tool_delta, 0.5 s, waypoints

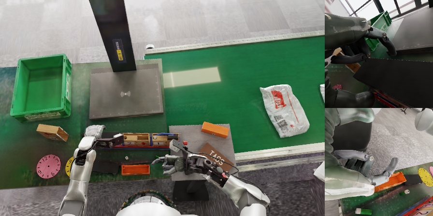R -13 1090 214, -71 -25 -66, -69 45 57, 71, tips 22 101 125, 22 183 122, 2 108 56, -15 114 66, -36 110 60. L -319 1179 393, 1 100 1, -1 1 -100, 71, tips 22 -101 130, 23 -185 125, 2 -109 60, -15 -115 69, -37 -114 64. Camera 1300, -1 90 43, 100 1 0

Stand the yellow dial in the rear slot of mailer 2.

R500500500500500500504t500500500i500500500 L498500488500500500505t500499500i500501500
